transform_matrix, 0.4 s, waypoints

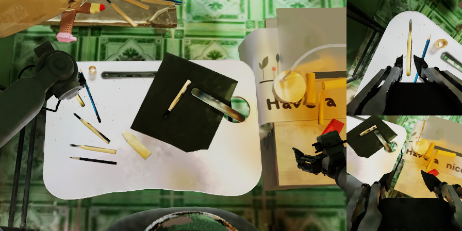R 315 -332 141, 54 21 -82, 35 -94 -1, 69. L 520 293 14, 15 9 -98, 50 -86 0, 26. Camera 119 16 1220, 25 -1 -97, -4 -100 0
right matrix: 0.769 0.349 0.536 0.315 0.282 -0.937 0.205 -0.332 0.574 -0.007 -0.819 0.141; gripper: 0.069
left matrix: 0.850 0.504 0.153 0.520 0.496 -0.864 0.089 0.293 0.177 0.000 -0.984 0.014; gripper: 0.026

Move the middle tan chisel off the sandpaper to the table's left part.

right matrix: 0.768 0.350 0.537 0.315 0.283 -0.937 0.205 -0.332 0.575 -0.006 -0.818 0.140; gripper: 0.070
left matrix: 0.858 0.491 0.152 0.519 0.483 -0.871 0.084 0.290 0.174 0.002 -0.985 0.042
